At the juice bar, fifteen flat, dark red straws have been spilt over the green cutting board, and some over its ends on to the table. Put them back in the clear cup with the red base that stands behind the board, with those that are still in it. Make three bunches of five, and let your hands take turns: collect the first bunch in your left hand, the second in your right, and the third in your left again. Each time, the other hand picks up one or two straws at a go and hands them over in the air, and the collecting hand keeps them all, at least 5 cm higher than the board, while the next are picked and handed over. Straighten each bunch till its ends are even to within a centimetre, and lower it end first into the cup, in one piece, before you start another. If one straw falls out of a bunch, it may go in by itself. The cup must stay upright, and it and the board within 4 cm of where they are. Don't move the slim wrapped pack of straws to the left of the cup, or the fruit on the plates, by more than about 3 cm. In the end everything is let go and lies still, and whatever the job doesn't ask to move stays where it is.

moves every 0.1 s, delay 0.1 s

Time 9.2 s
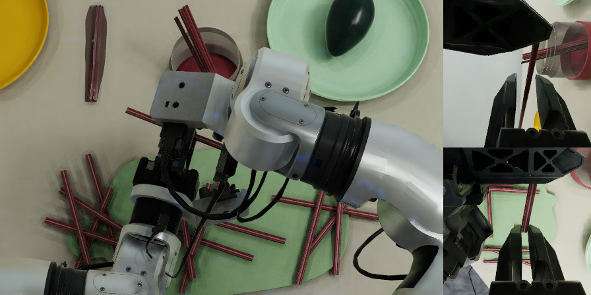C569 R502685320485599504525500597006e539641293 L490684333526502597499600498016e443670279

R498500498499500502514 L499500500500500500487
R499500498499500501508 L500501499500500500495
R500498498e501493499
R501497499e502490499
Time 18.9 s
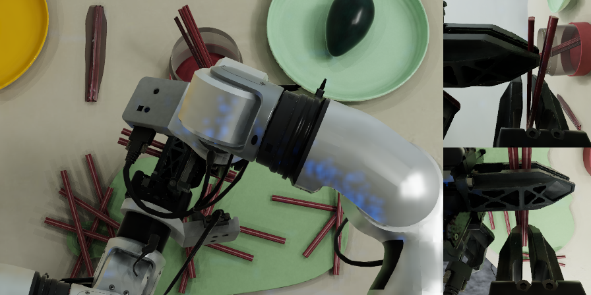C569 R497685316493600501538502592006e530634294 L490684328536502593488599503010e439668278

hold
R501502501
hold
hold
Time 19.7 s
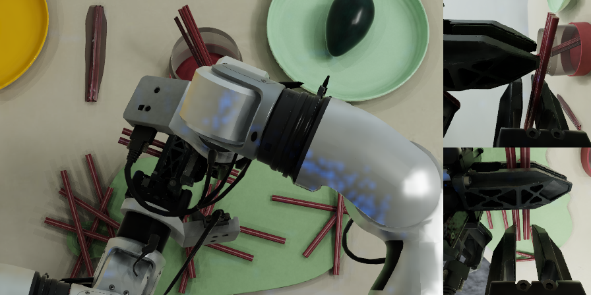C569 R498685316493600501538502592015e530632293 L490684328536502593488599503010e439668278

R507490496e506483495 L500500500500500500489
R512482495e511477493 L500500500500500500489
R525487495499492500500
R534496496498485500500
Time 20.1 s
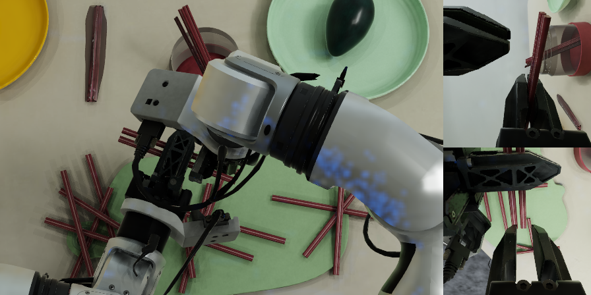C569 R501681316492600502538501593014e534627292 L490684328536502593488599503002e439668278

R535503501500470499500
R529508502501459498500
R525511503502452498500
R524512504502451498500
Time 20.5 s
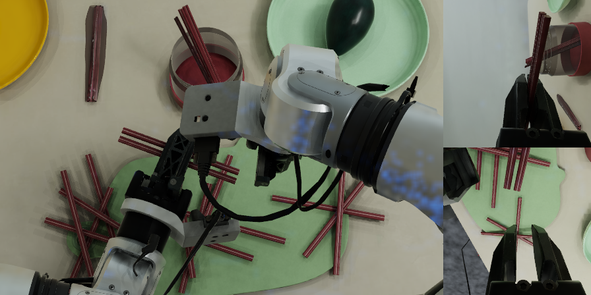C569 R512682316492600498505502600014e544624288 L490684328536502593488599503002e439668278

R522513504501451498500
R521513504501451498500
R521512506502452499500 Le498504496
R521512506502452499500 Le498504496
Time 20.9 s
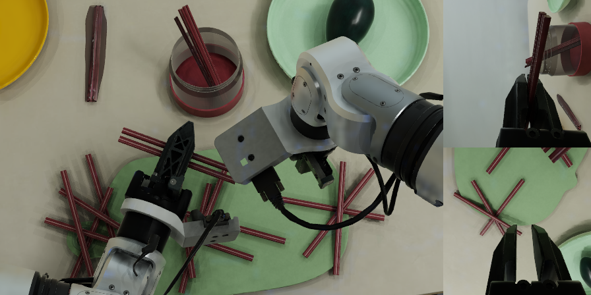C569 R520686318494600495449501586014e550627287 L490684328535502593488599502002e439668278

R521513505502452499500 L500498501
R521513505502452499500 L500498501
R520515505501455499500
R518515506501459500500
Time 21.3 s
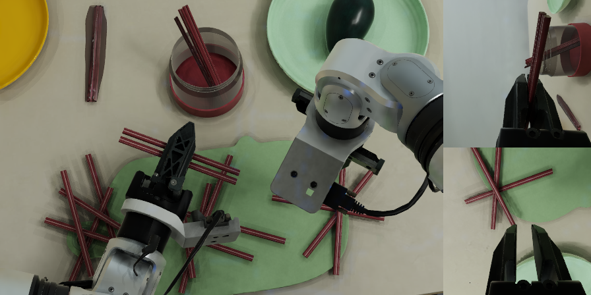C569 R527692319498600494411501545014e551633288 L490684328536502593488599503002e439669278

R517519505501471500500
R516522503501482500500
R510514502501492500500
R505505502500497500500
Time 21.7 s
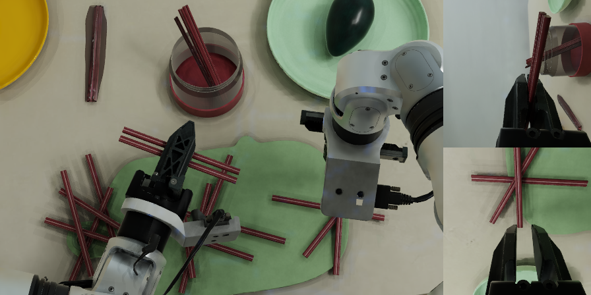C569 R532699321500600494401501513014e548639290 L490684328536501593488599503002e439669278

hold
hold
hold
hold
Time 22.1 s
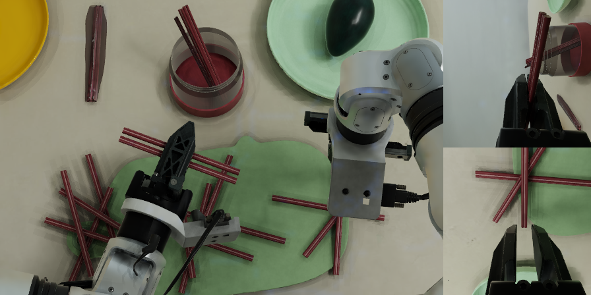C569 R533699321500600494401501511014e548640291 L490684328536502593488599503002e439669277

hold
R499505499500500500505
R499510499500499500505
R500513500
R500513501
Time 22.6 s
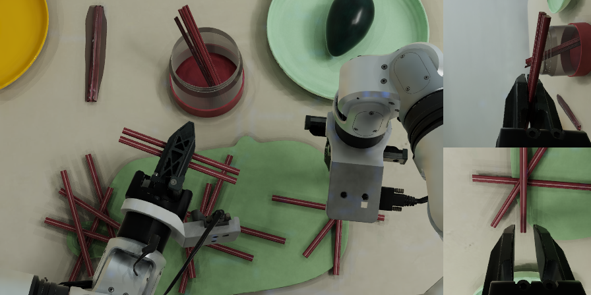C569 R532702321500600494401500511018e548641291 L490684328536502593488599503002e439669277

R501510502
R501508502
R502504502
R502502501
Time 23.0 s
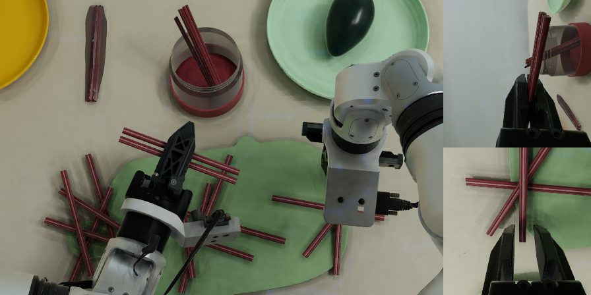C569 R532706321500600494401500510018e547643291 L490684328536502593488599503002e439669277

R501500500501500499482
R501500500501500500481
R501500500500500500494
hold
